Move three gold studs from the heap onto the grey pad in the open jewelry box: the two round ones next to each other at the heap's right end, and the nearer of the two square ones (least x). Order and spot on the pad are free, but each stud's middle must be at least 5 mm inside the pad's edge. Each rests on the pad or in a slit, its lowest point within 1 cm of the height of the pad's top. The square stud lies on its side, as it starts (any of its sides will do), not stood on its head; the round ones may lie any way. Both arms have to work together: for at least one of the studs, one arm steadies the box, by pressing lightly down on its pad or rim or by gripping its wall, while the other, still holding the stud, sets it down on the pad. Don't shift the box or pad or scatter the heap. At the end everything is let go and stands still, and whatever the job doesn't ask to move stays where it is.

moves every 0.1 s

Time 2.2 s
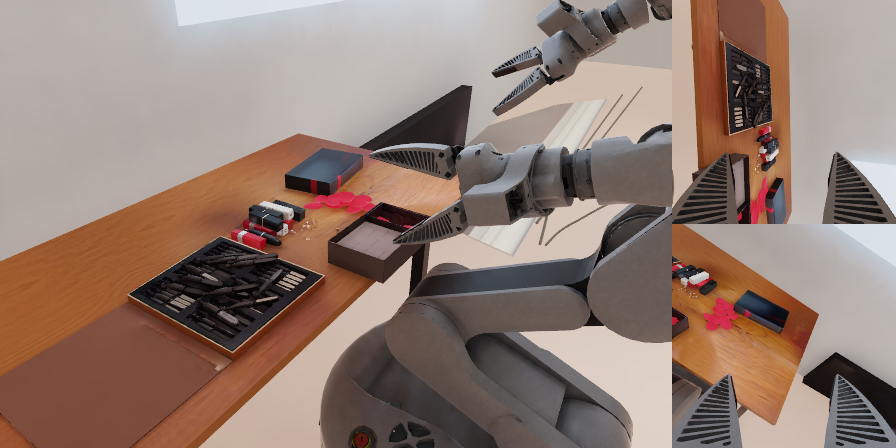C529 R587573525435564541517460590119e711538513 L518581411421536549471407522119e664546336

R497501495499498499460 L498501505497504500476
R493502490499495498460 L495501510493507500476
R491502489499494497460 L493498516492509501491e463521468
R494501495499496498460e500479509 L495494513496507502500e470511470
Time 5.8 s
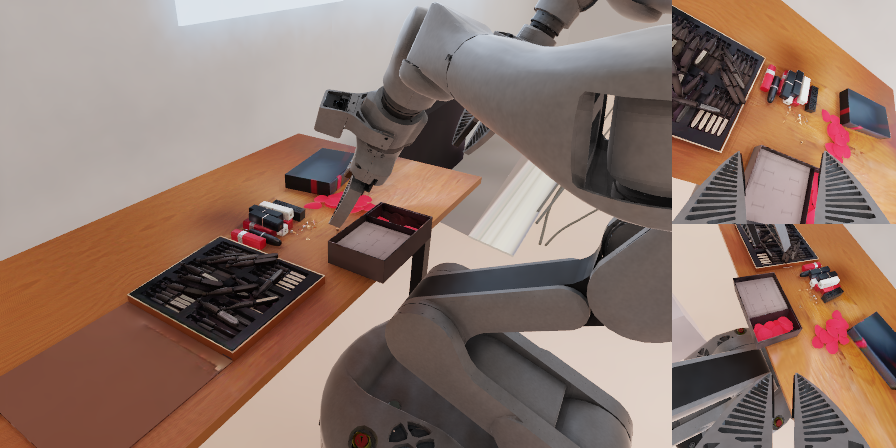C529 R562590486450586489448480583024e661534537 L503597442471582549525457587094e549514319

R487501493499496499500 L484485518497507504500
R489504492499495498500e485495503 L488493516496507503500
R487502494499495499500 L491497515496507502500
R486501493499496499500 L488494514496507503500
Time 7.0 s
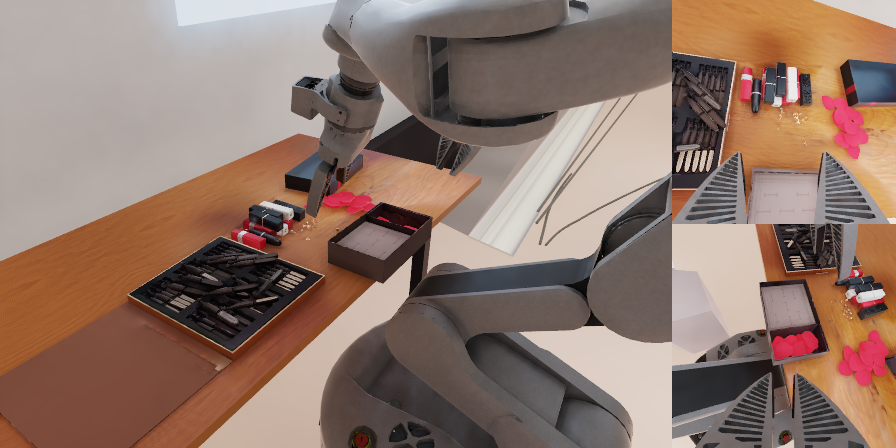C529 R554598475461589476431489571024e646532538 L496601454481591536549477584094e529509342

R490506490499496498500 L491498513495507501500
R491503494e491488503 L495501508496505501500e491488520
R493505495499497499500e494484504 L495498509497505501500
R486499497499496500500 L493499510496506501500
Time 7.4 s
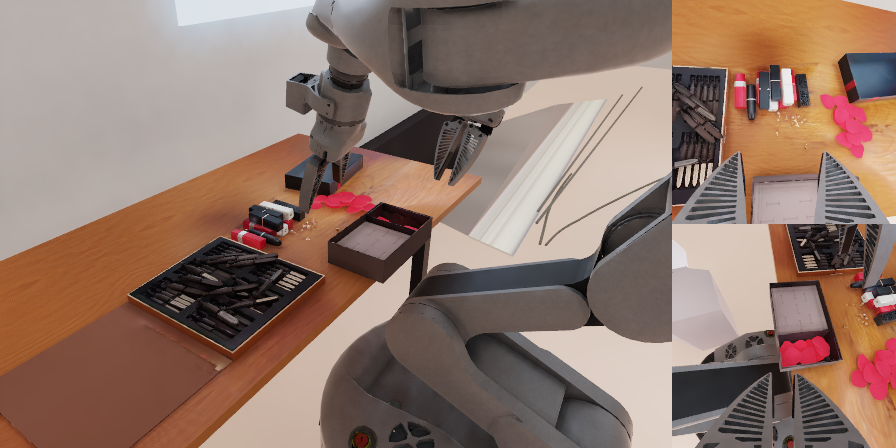C529 R552602471466590473427492568024e642529538 L494603457483593532556482581094e525506351

R487503495499496499500 L495504510494506501500
R490505492499496499500 L496505509494506501500e493484529
R491504494499497499500e490490501 L496502509496505501500e495482524
R492504495499498499500e491487502 L491495511498505501500
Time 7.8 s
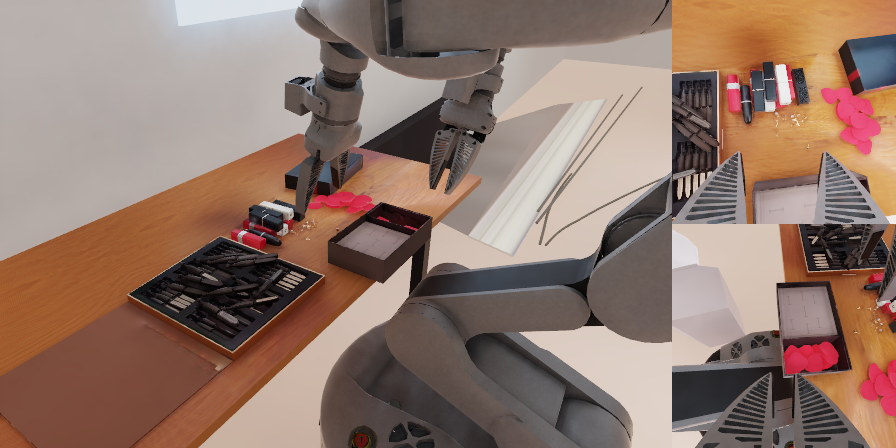C529 R550605468470590469423496563024e638528538 L493605459485595526562488578094e523502361

R488498498500498501500 L493500509496505501500
R492501496500498500500 L495505507495505501500
R493503497500498499500 L497504507496505501500e499483525
R494503497e493492500 L497504506497505501500e500480523
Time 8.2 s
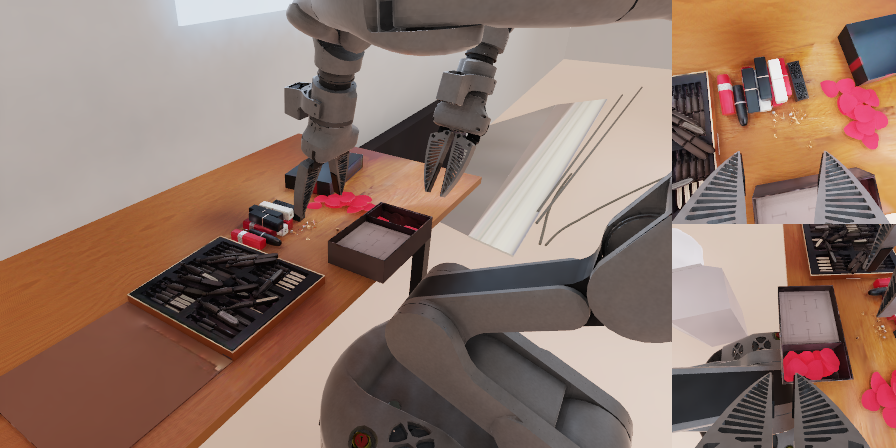C529 R548606466472591468421497561024e635526537 L492609461487597521567493574094e522499370

R494502497499498500500e495490501 L490494510498504502500
R493499498 L493497506498503501500
R493500500 L497502503497503501500
R495502500500499500500 L498503502497503501500e503487518
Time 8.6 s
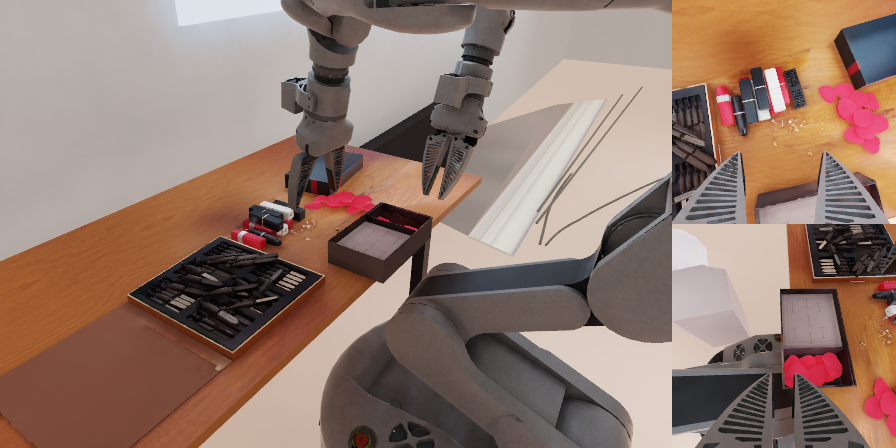C529 R547607465473590467419498559024e634524537 L491609463488598518570496571094e522495376

R496502500e495493500 L498503503498503501500e503485518
R496501500e495491500 L493494508499502502500
R494498500500500500500 L493497506
R496500499 L497501502498502500500
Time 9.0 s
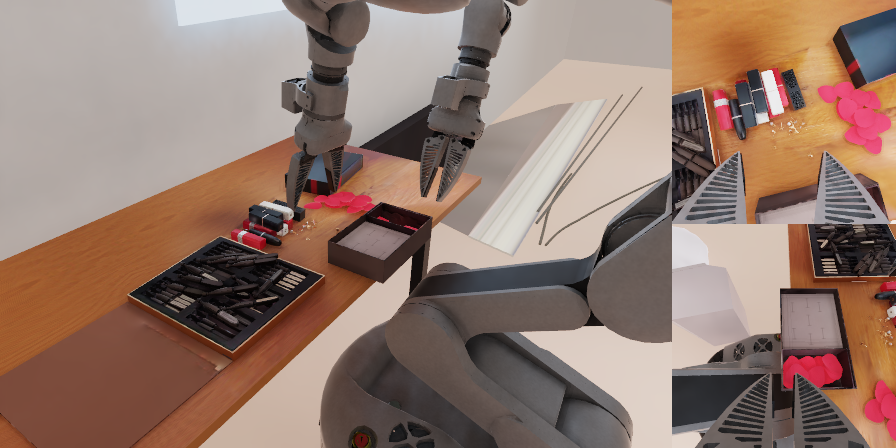C529 R546607464473590467419498558024e632522537 L490609465487598517572497570094e523492382

R497501499500499499500 L498502501
R498502499 L498503501498502500500
R496501500 L498503500e503492512
R496501501 L499503500498502501500e504491512
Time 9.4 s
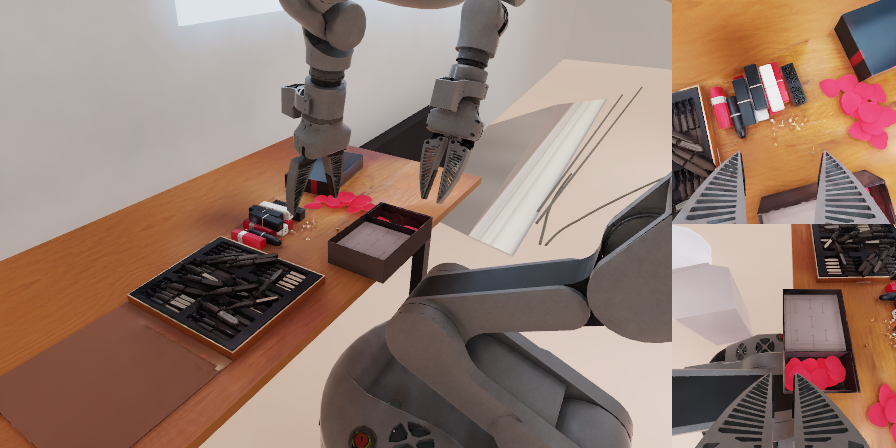C529 R546608463475591466418499557024e631522537 L490611465488598514574499568094e524491386

R496501501500499500500 L496496506
R497502500e498493501 L497499505499501501500
R496501500e498493501 L497502502499501500500
R495498500 L498502501498502500500
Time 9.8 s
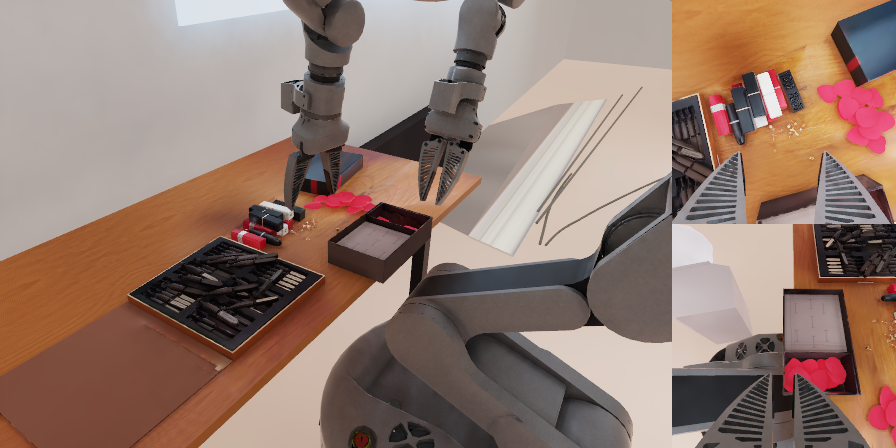C529 R546609463475591466417499556024e630521537 L488610467488598514574500567094e525490389

R497500500 L498503500498502500500
R498501499499500499500 L499503500
R498501500 L500503499
R498500501 L500502499
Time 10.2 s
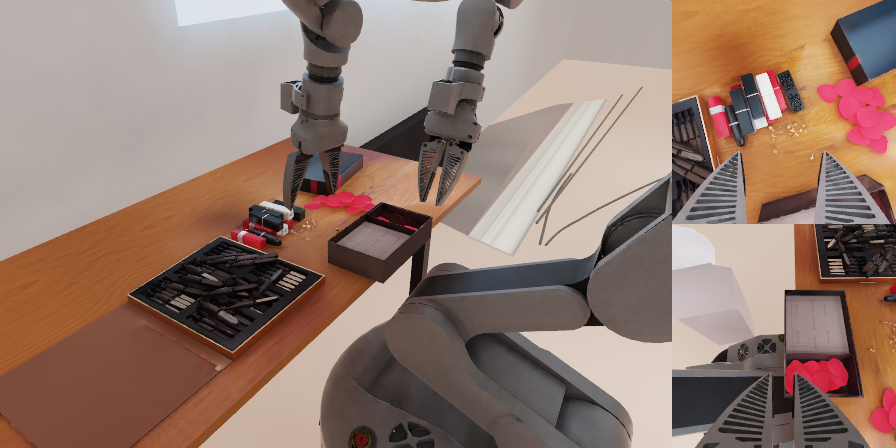C529 R546609462476591465417500556024e630521537 L488610467488598513575500566094e525490392

R497500502 L500502498
R497500502 L500501498
R497500502 L500501498e502497503
R498500502 Le502497503
L499497504
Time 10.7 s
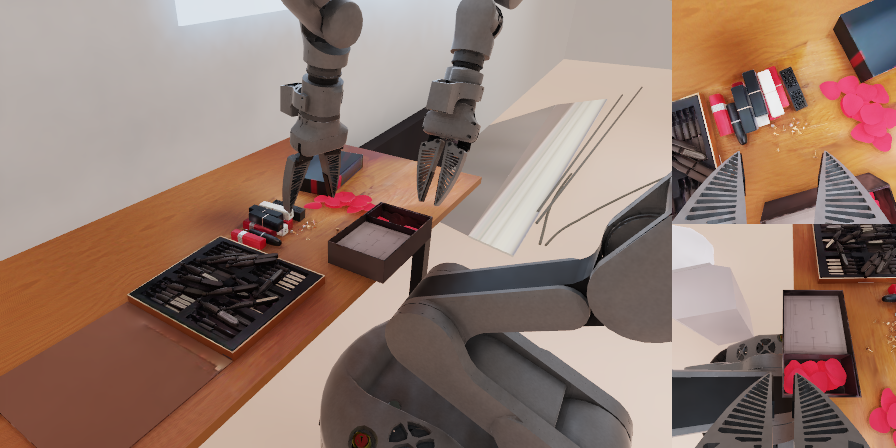C529 R545609463476591465417500556024e629521537 L488611466488599512576501566094e525489392

L500499503
hold
hold
hold
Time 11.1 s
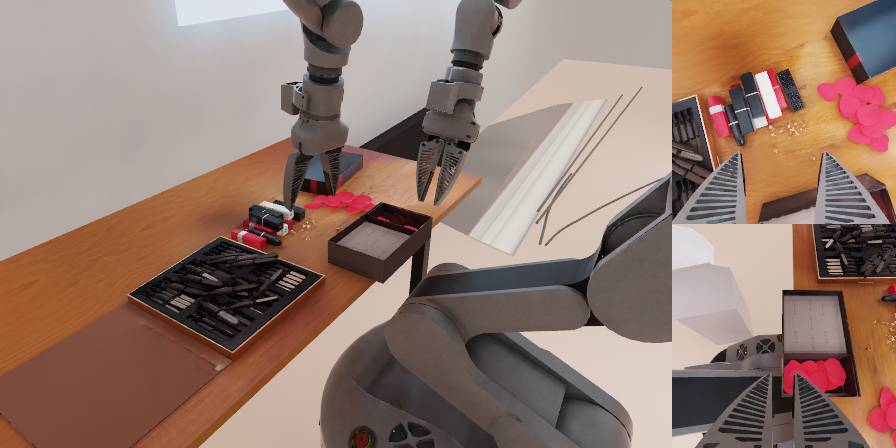C529 R545609463476591465417500556024e629521537 L488611467488599512576501565094e525489392

hold
hold
hold
R499510499 L502500500499500500460
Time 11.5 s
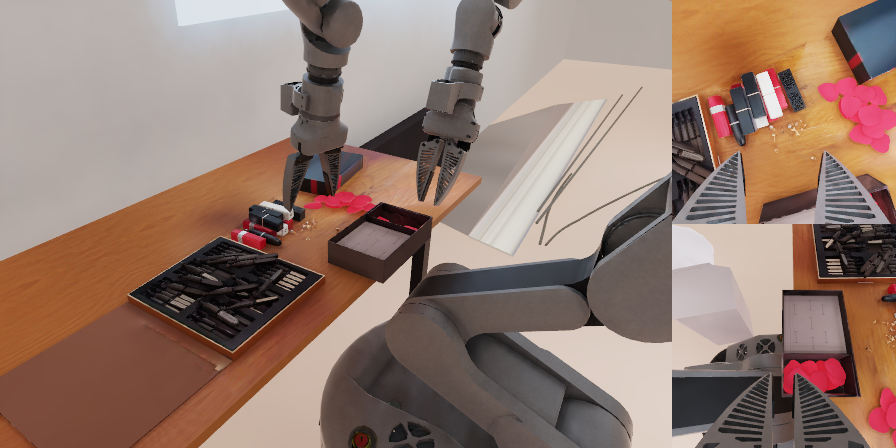C529 R545609463476591465417500556024e629521537 L488611467488599512576501566084e526489393

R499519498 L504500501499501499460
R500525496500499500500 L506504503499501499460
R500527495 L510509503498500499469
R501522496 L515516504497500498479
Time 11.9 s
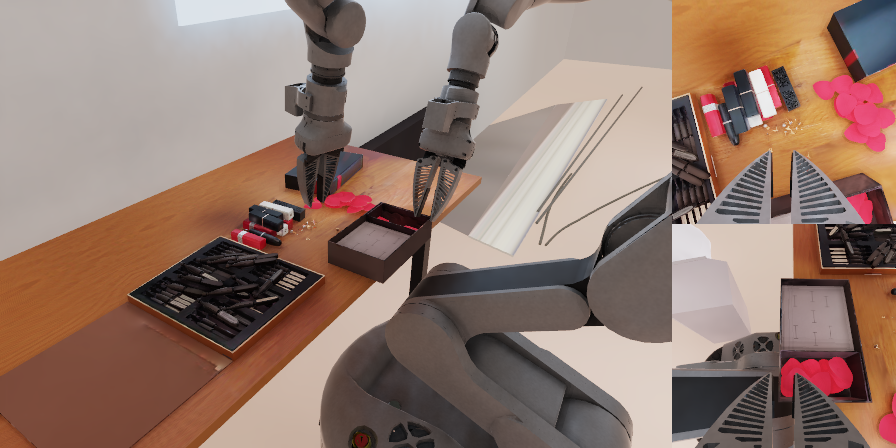C529 R544618463476591466417499556024e629525536 L491613469489599511576501565020e526490396

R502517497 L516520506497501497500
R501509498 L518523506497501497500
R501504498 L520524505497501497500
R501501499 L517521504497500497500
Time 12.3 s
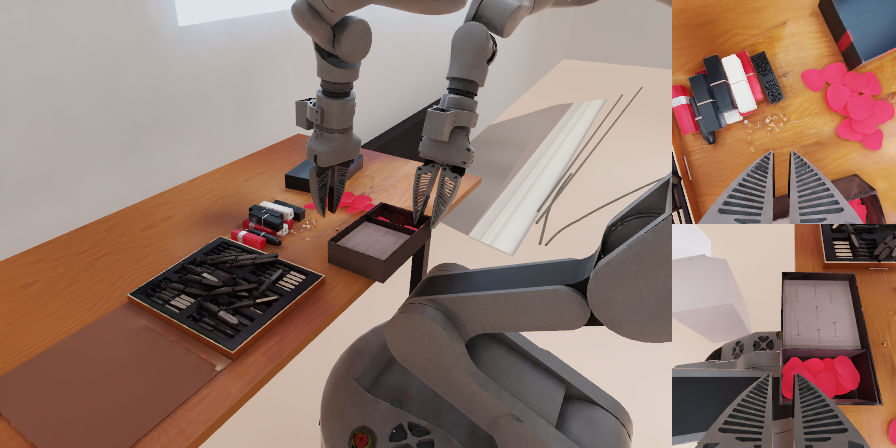C529 R544621462476591465417499556024e629526535 L497620472493599508576501565018e528494402

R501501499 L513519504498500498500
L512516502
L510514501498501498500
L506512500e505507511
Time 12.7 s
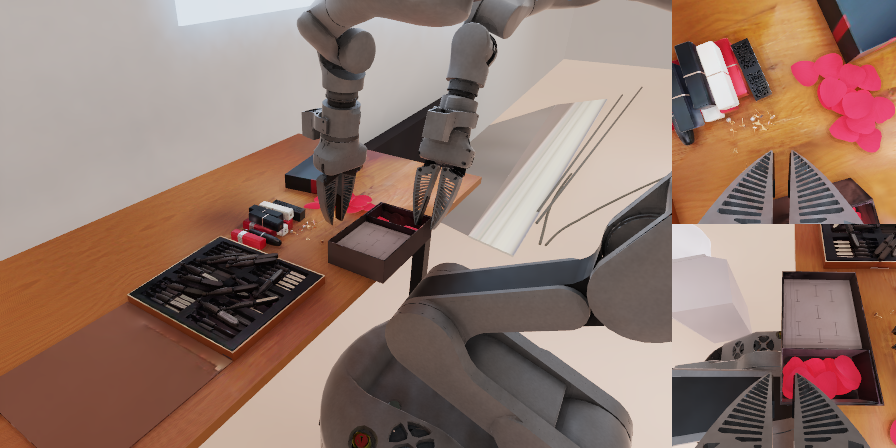C529 R544621462476591465417499556024e629527535 L500625474495600506576500565018e530498407

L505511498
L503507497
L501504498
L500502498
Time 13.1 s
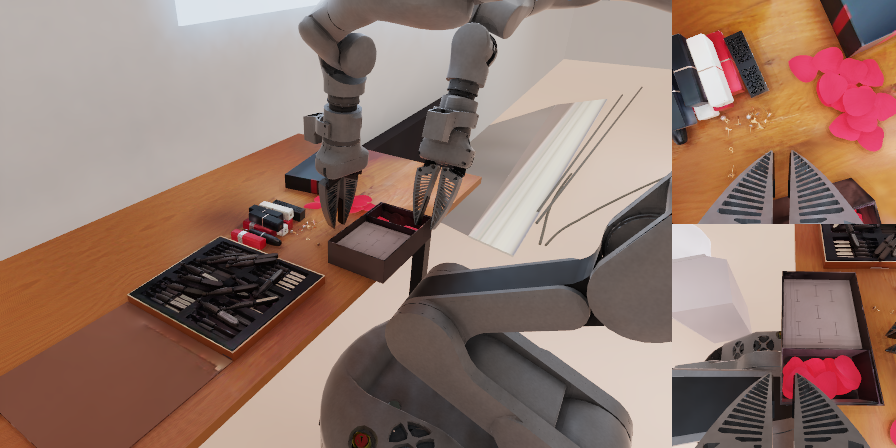C529 R544621462476591465417499556024e629527535 L501627473495600506576500565018e531499408

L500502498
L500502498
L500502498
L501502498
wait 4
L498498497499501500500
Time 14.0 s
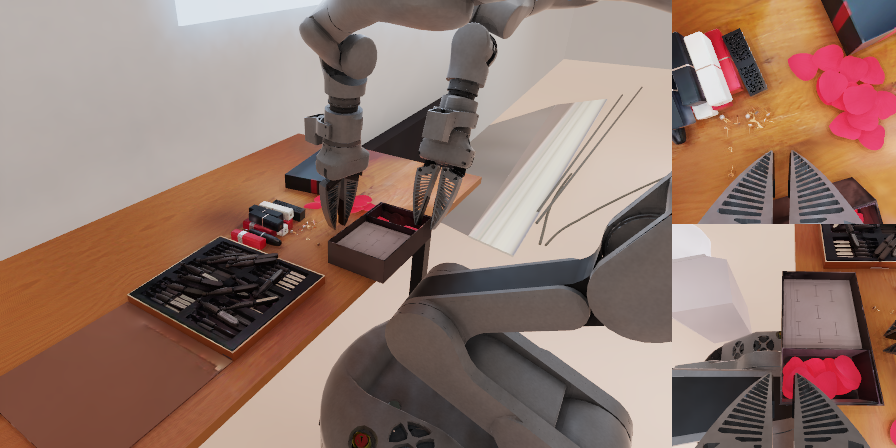C529 R544621462476591465417499556024e629527535 L501628473495600505576500564018e531499408

L497496495499503500500
L495495491499505499500
L492494488499506499500
L490495486500505499500
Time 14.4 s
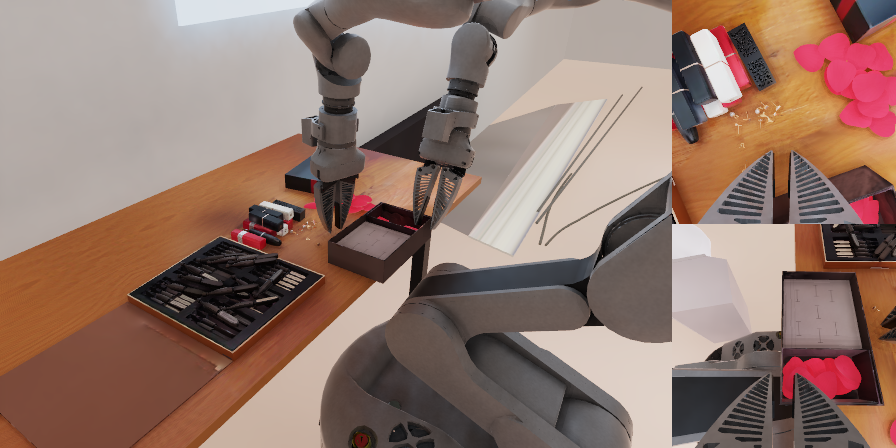C529 R544621462476591465417499556024e629527535 L499627468496600504581501559018e530498407

L490495487500505499500
L492496488500505499500
L493496490500504500500
L494497490500504500500e501490500
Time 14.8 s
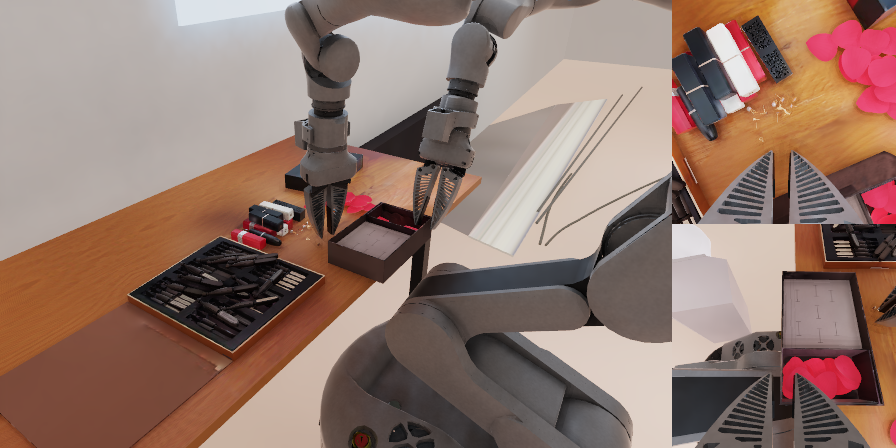C529 R544621462476591465417499556024e629527535 L496627462498600503585501553018e529497405

L494498490500505499500e503490503
L490495496500505500500
L493498495500504500500
L496501494500503500500
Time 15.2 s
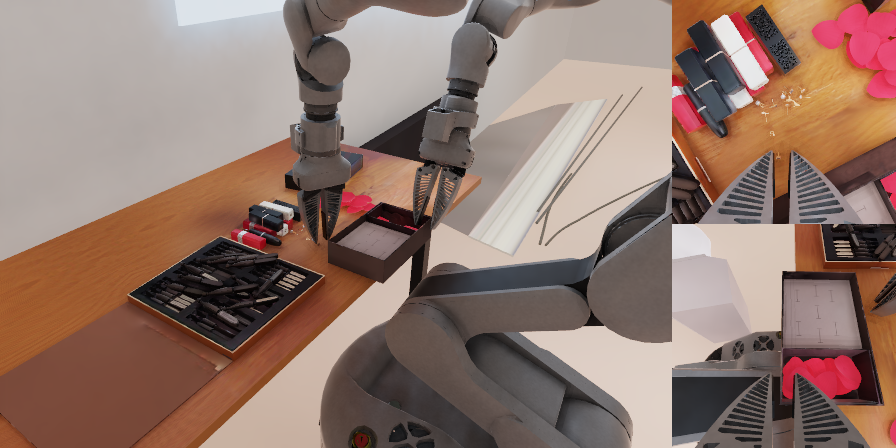C529 R544621462476591465417499556024e629527535 L493628458498600502588501547018e530495405

L497502495500503500500
L498500499e503496505
L499499502e503496505
L500495509
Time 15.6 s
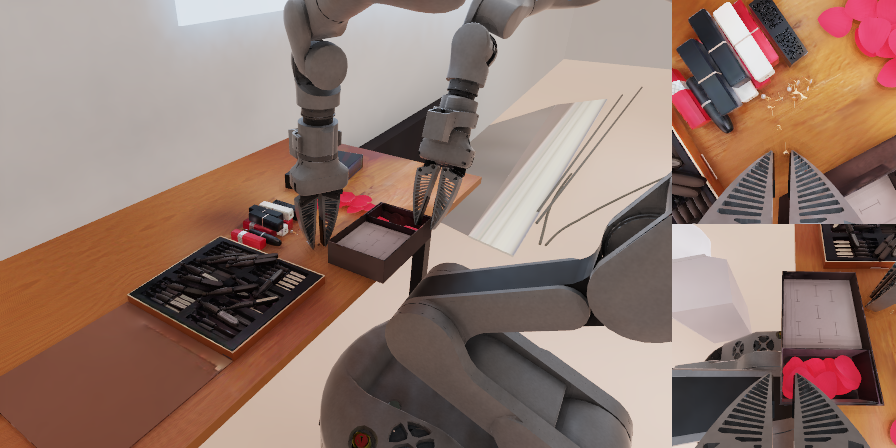C529 R544621462476591465417499556024e629527535 L492629456498600501589501545018e530494405

L501497506
L501497506
L500497505
L500497504
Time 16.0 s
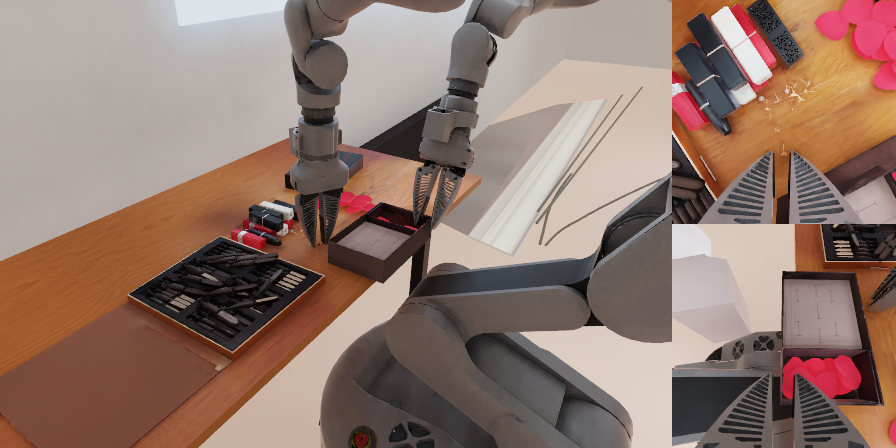C529 R544621462476591465417499556024e629527535 L492628457498600502589501545018e530494406

L500498503
L501499502
hold
hold
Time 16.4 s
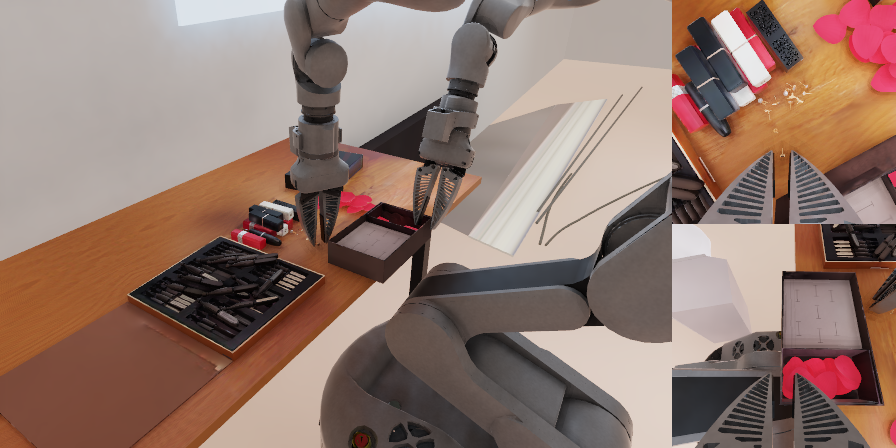C529 R544621462476591465417499556024e629527535 L492628457498600502589501545018e530494406

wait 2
L500501500
L501503500
L501504500
L501505500
L501505499e504500508
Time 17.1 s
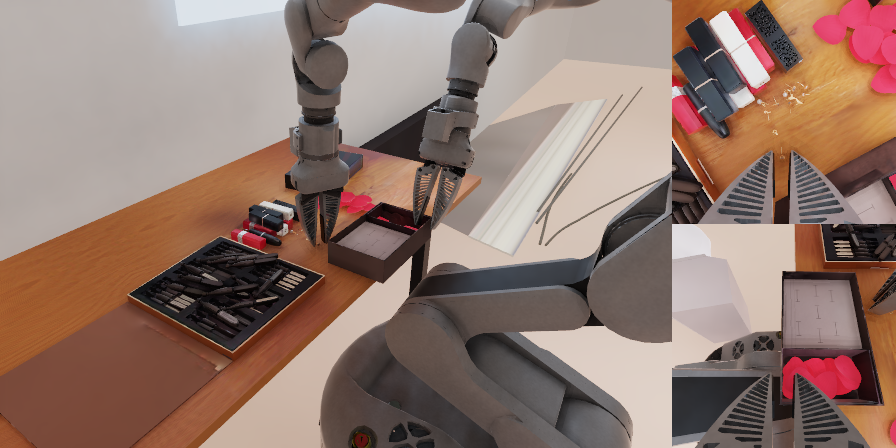C529 R544621462476591465417499556024e629527535 L493629457498600502589501546018e530494406

L500505499e505499509
L498501503
L499502501
L499504498
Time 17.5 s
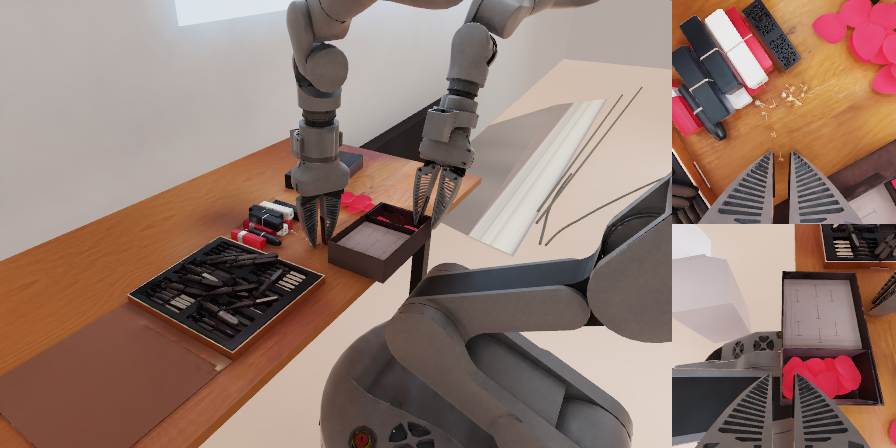C529 R544621462476591465417499556024e629527535 L492630458498600503589501545018e531494408

L499504498
L500504497
L500503497
L499503497
L500503496
L500503496
L500503497
L500502497
L499502497
L499503496
L500503496
L500502497
L500502497
L500503497
L499502496499500500495
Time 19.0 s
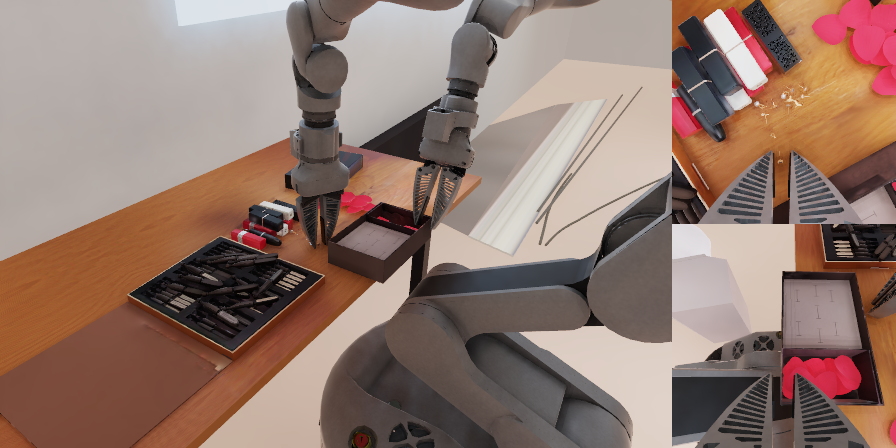C529 R544621462476591465417499556024e629527535 L492630459498600503589500546017e531494408

L500500496499500500495
L500501497499500500495
L500501497499500500495
L500501497499500500495
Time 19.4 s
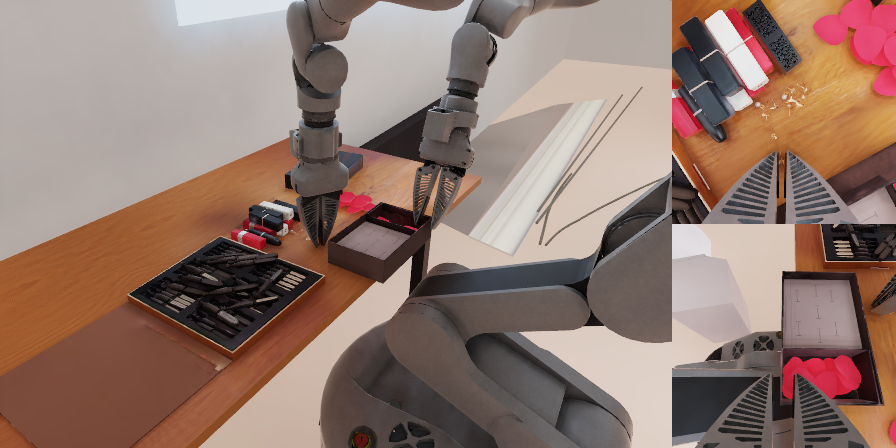C529 R544621462476591465417499556024e629527535 L492630459498600503589501545006e531494408

L501501497499500499495
L501501496499500499495
L499501496
L499501498
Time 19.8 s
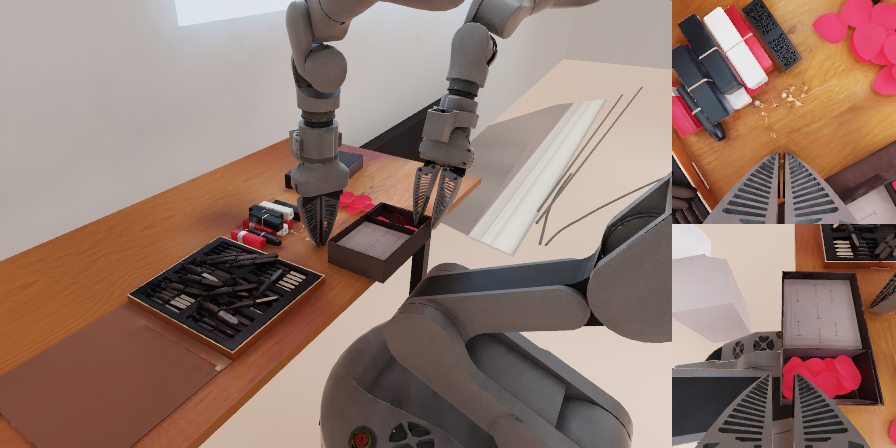C529 R544621462476591465417499556024e629527535 L492630458499600502589500546004e532494409

L499501498500500500508
hold
hold
hold
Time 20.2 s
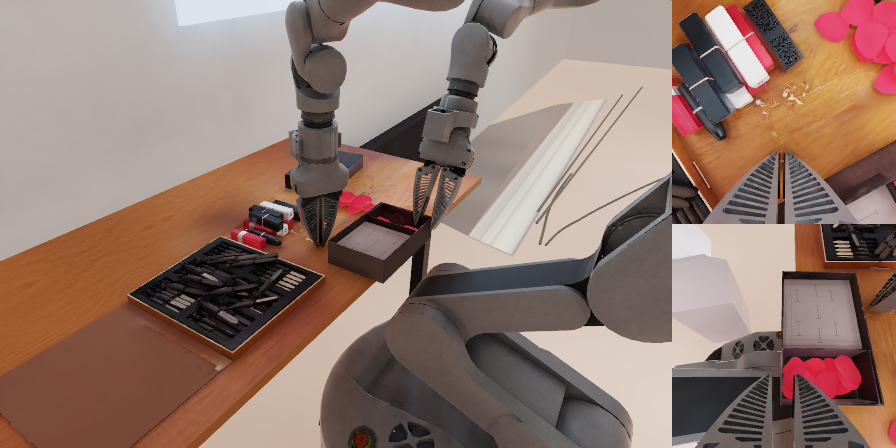C529 R544621462476591465417499556024e629527535 L492630458499600502589500546004e532494408

hold
R500500500500500500495 L500499500
R500500500500500500495 L500497500
R500500500500500500495 L500496500
R500500500500500500495 L500496500
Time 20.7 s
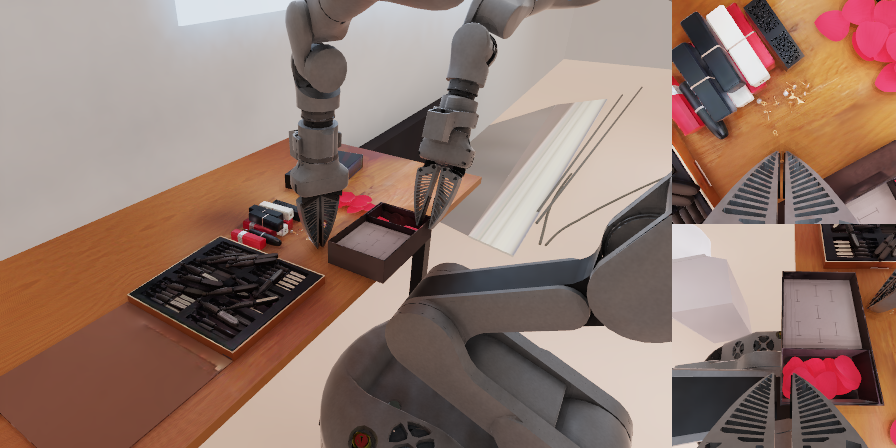C529 R544621462476591465417499556016e629527535 L492630457498600502589501545004e531494408

R500500500500500500495 L501496501
R500500500500500500495 L501496501
R500500500500500500495 L501495502e504493504
R500500500500500500495 L501495502e504493505
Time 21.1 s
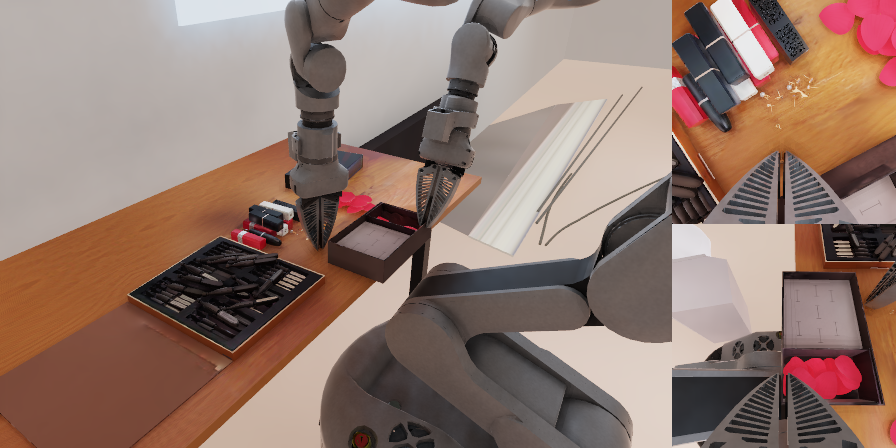C529 R544621462476591465417499556004e629527535 L492629456499600501589501546004e532493409

R500500500500500500495 L500493508
L501494507
L502495505
L502495504
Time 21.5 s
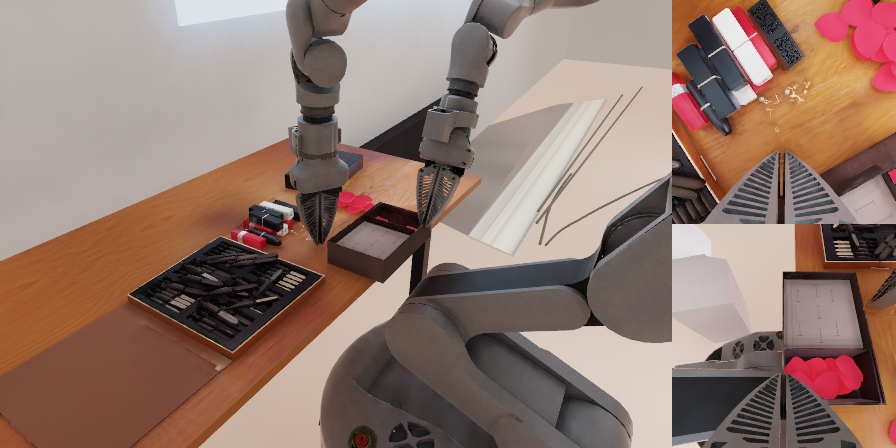C529 R544621462476591465417499556003e629527535 L492628457498600501589501545004e532491409

R500500500500500500508 L501495503
L501496503
L501498503
L501498502
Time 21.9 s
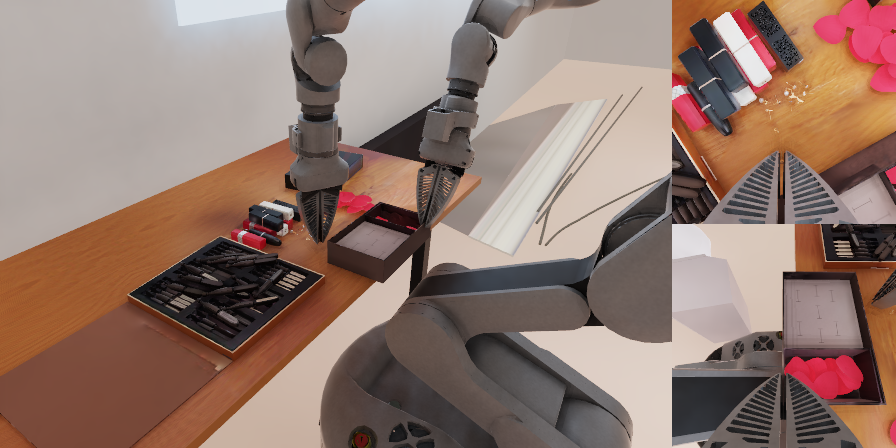C529 R544621462476591465417499556003e629527535 L492627457498600502589501545004e532491409

L501498502
L501498502
L501499502
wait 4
L500495500
L500491500
L502487498
L504484497
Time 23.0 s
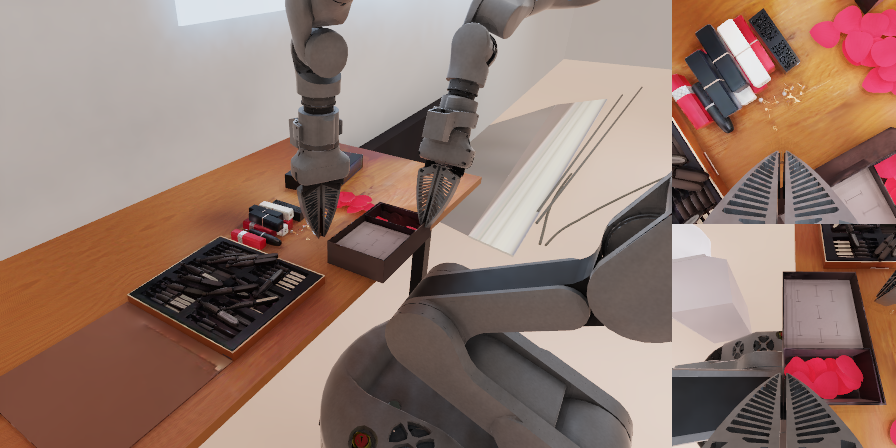C529 R544621462476591465417499556003e629527535 L493623457499600502589500546004e532488407

L506483495
L507483493
L510485491
L512486489e500479485
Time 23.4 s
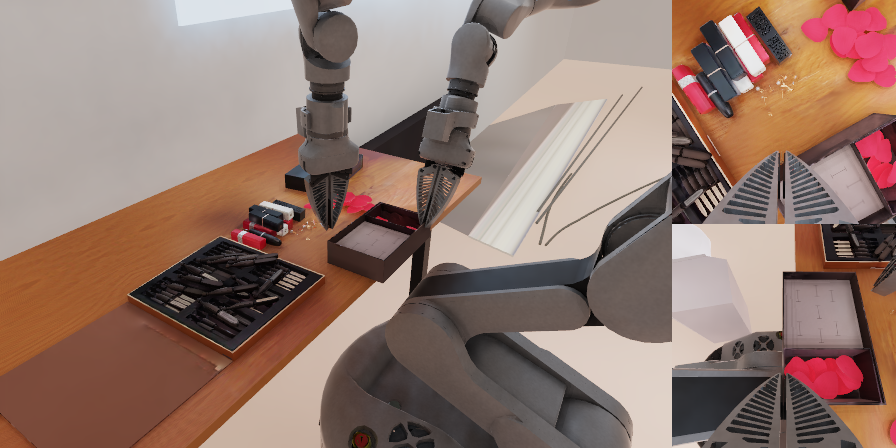C529 R544621462476591465417499556003e629527535 L498618454500600502589500546004e531481402

L513490488e500480484
L513491488
L515497487
L515501486
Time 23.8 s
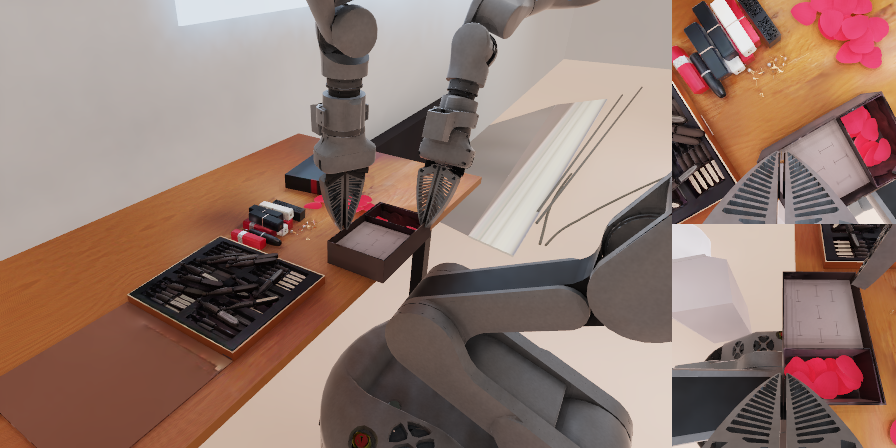C529 R544621462476591465417499556003e629527535 L504615448499600502589500545004e531475395

L512505488
L510507490
L507508493
L505509495
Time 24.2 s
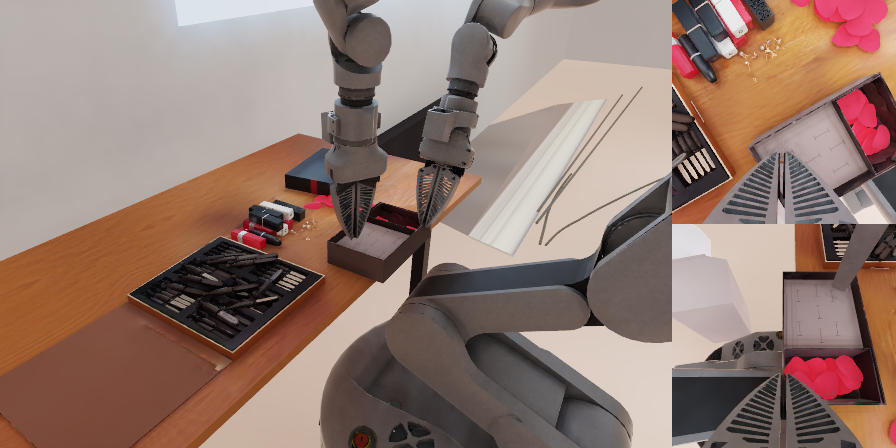C529 R544621462476591465417499556003e629527535 L508618445499600502589500545004e530475391

L503509497
L502510498
L500509498
L499509498
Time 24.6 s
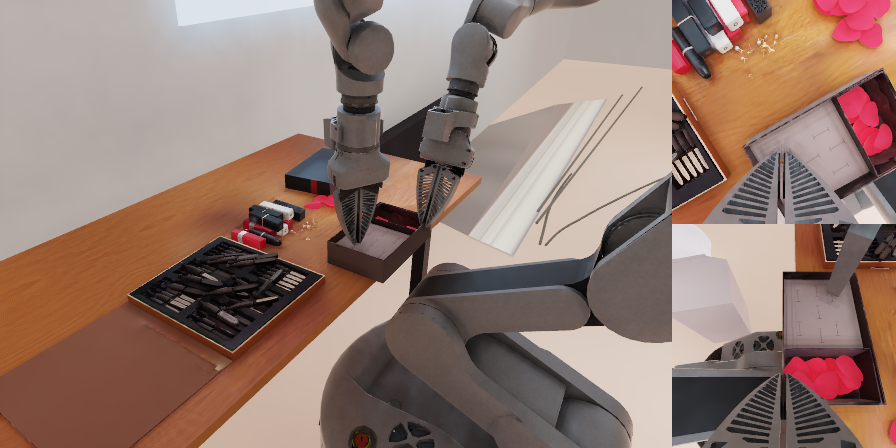C529 R544621462476591465417499556003e629527535 L510620445499600502589499546004e529476391

L498507499
L498506499
L497504499
L497503499
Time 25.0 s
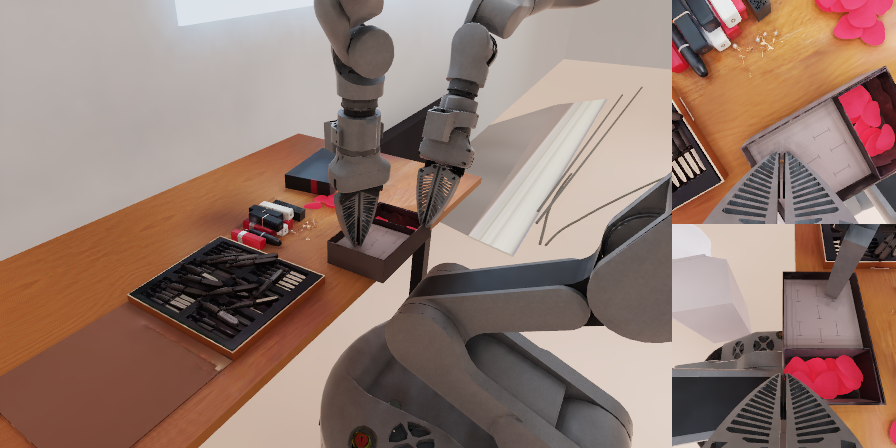C529 R544621462476591465417499556003e629527535 L510621444500600502589499546004e529477391

L497503499
L497503499e498504497
L497503499
L499501499
hold
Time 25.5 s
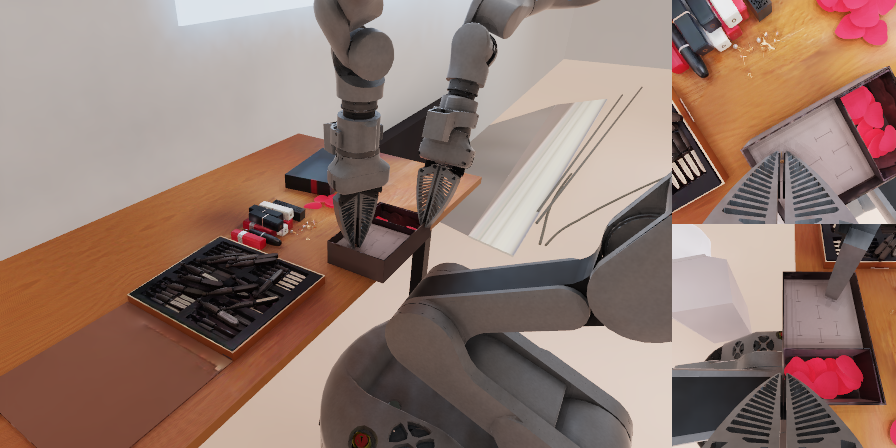C529 R544621462476591465417499556003e629527535 L509622444499600502589500546004e528477390

hold
L499500499500501500514
L499499499500500500513
L500499499500500500508
hold
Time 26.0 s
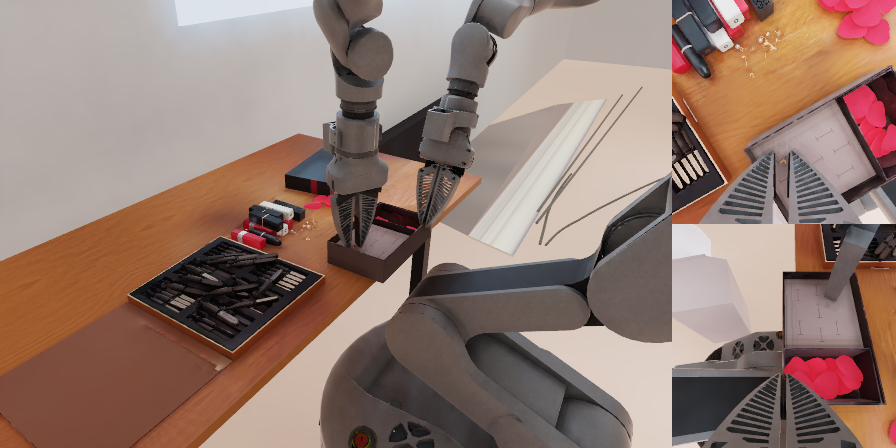C529 R544621462476591465417499556003e629527535 L509622444498600502589500545016e528477390

hold
hold
L501495501
L501491500
L500489503500499501500
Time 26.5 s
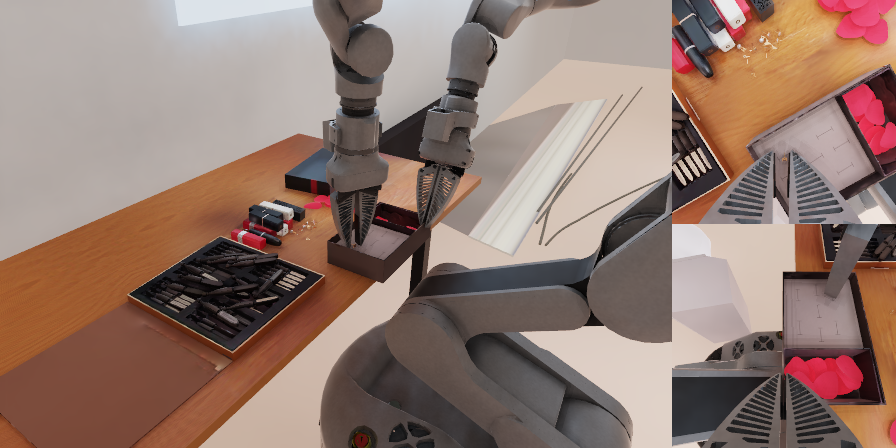C529 R544621462476591465417499556003e629527535 L509620444498600502589501545016e528477390

L500489505
L497490509501498501500
L495490513502497502500
L490491520502496503500
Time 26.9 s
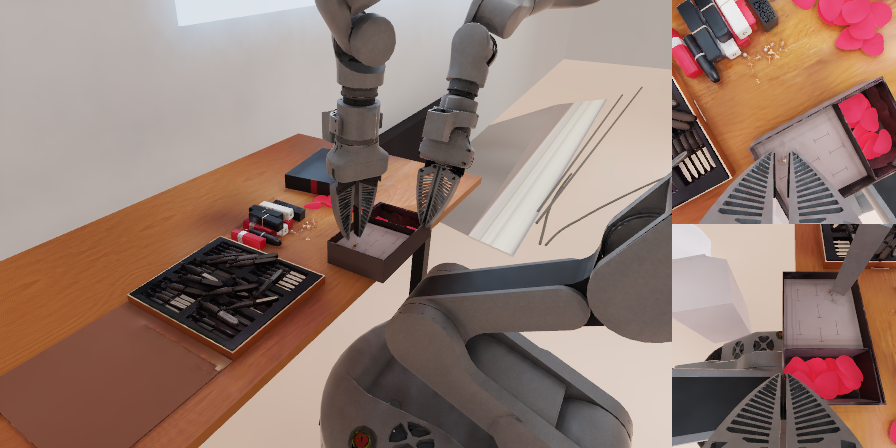C529 R544621462476591465417499556003e629527535 L508617446497600502587502548016e529475391

L487492527503495504500
L485495530503494504500
L486499530502494504500
L486502530502495504500
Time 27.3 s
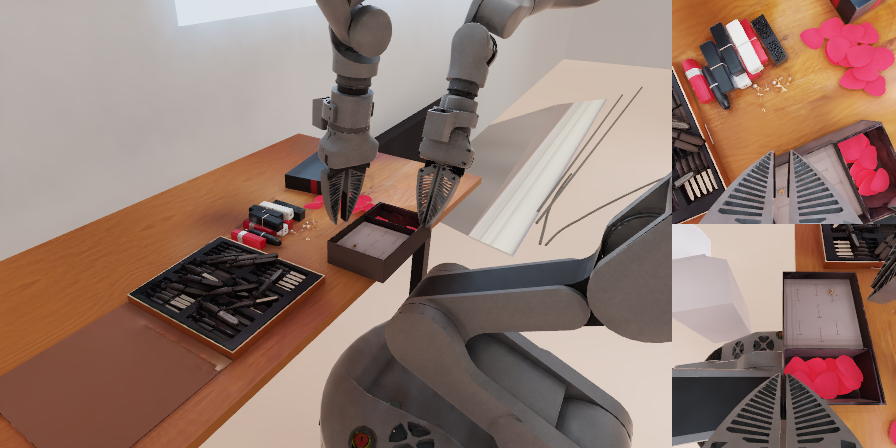C529 R544621462476591465417499556003e629527535 L502615457491599505583505555016e531476397

L486503530503495504500e501514516
L486504530503494504500e501516516
L488508528502494503500
L488509529502494503500
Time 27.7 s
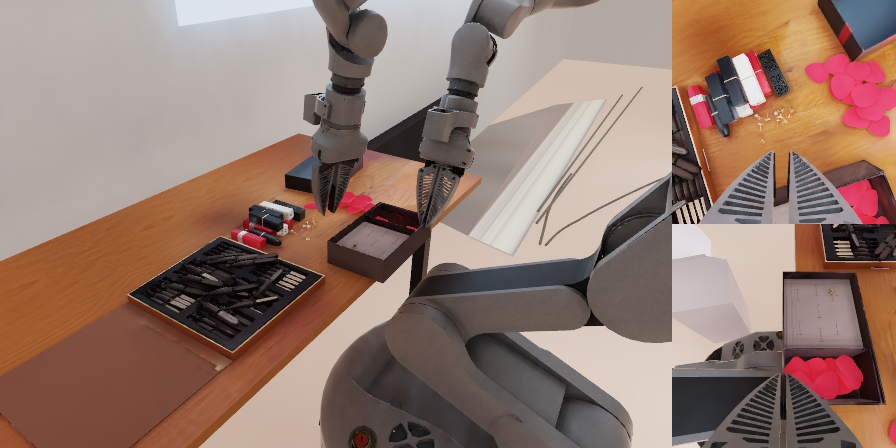C529 R544621462476591465417499556003e629527535 L495617468485599507578508562016e532481404

L488510529502494503500
L489511527502495503500
L491512524502496503500
L494512519502496503500
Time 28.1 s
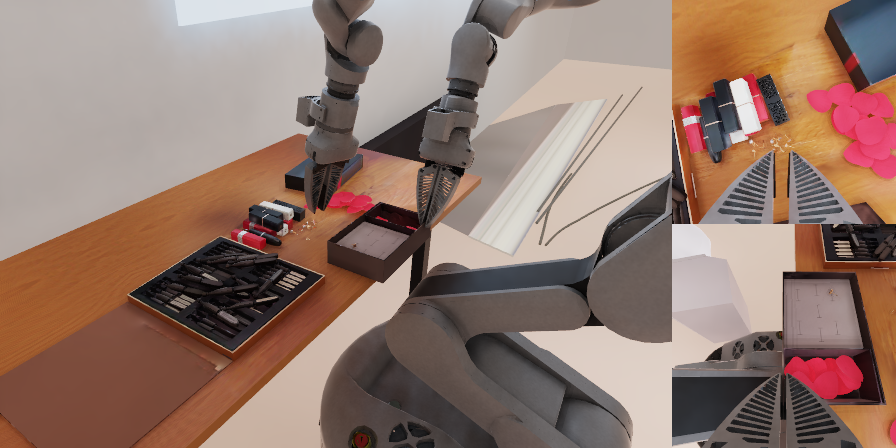C529 R544621462476591465417499556003e629527535 L490621477480598507574510567016e535488412

L496512516502497502500
L497511513502498501500
L498511510501498501500
L498509507
